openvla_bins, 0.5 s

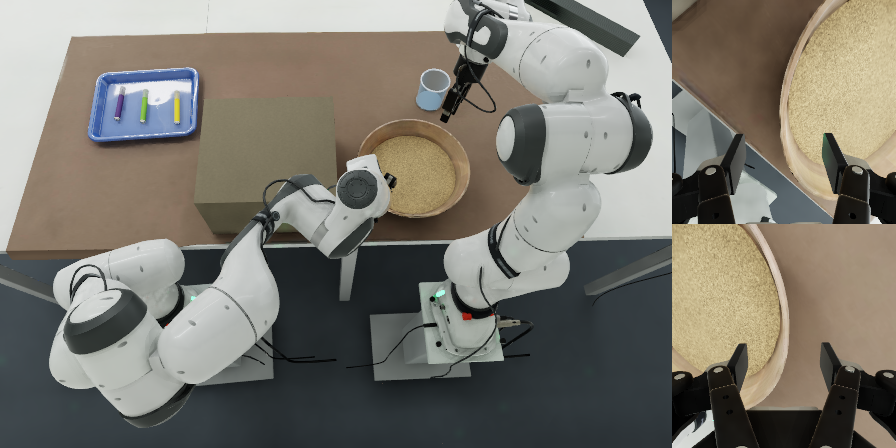R 310 -301 1163, -22 69 69, 52 -51 68, 61. L 111 -48 1050, 22 3 98, 53 -85 -9, 60. Camera 1092, 1 -39 -92

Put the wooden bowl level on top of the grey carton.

127 129 129 129 128 128 175 129 128 131 128 128 128 175
